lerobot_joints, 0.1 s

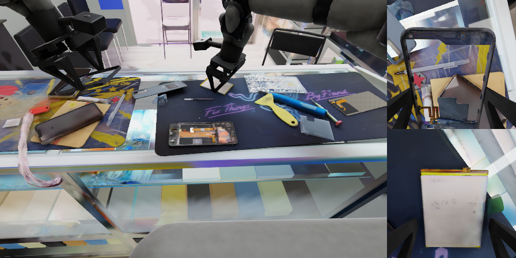R joints -84 14 -69 -65 47 69 -40, 577 -34 19, 10 14 -98, 82 -57 0, 77. L joints -84 73 -68 -89 25 -10 -90, 454 289 121, -10 -33 -94, -96 27 1, 75. Torso joints 680. Base. Camera 65 62 356, 68 -1 -73, -2 -100 0
{"right_j1.pos": -84.0, "right_j2.pos": 13.7, "right_j3.pos": -69.0, "right_j4.pos": -64.8, "right_j5.pos": 47.5, "right_j6.pos": 68.5, "right_j7.pos": -40.2, "right_grip.pos": 86, "left_j1.pos": -83.7, "left_j2.pos": 72.9, "left_j3.pos": -67.7, "left_j4.pos": -89.0, "left_j5.pos": 24.6, "left_j6.pos": -9.5, "left_j7.pos": -89.9, "left_grip.pos": 83, "t1.pos": 680.0, "forward.pos": 0.0, "left.pos": 0.0, "turn_left.pos": 0.0}

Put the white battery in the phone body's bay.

{"right_j1.pos": -83.8, "right_j2.pos": 13.6, "right_j3.pos": -69.0, "right_j4.pos": -64.8, "right_j5.pos": 47.5, "right_j6.pos": 68.4, "right_j7.pos": -40.0, "right_grip.pos": 80, "left_j1.pos": -83.7, "left_j2.pos": 72.9, "left_j3.pos": -67.7, "left_j4.pos": -89.0, "left_j5.pos": 24.6, "left_j6.pos": -9.5, "left_j7.pos": -89.9, "left_grip.pos": 77, "t1.pos": 680.0, "forward.pos": 0.0, "left.pos": 0.0, "turn_left.pos": 0.0}
